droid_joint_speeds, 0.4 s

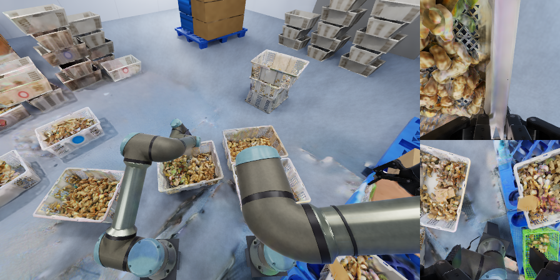R joints -1 -108 84 -56 -94 160, 111 -527 745, -6 19 -98, -94 -34 -1, 88. L joints 77 -29 74 -143 -110 65, 775 121 162, 6 -36 -93, 98 21 -1, 17. Camera -41 8 1238, 63 -1 -78, -3 -100 -1

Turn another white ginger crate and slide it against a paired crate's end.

[0.00, 0.00, 0.00, 0.00, 0.00, 0.00, 0.00, -0.01, 0.03, -0.07, 0.07, 0.00, 0.02, 1.00]
